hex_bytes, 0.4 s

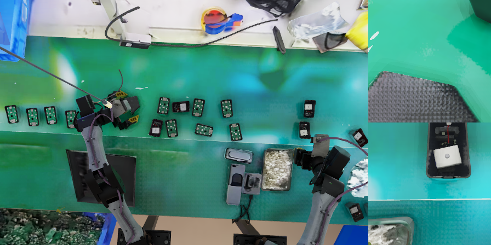R 462 1346 -15, 1 89 46, 100 1 -4, 66. L -207 1471 162, 77 50 40, 47 -3 -88, 91. Camera 1489, 1 100 7, 100 -1 0

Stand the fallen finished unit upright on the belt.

7FF8007FB8027FF8024BF800800800800800800786
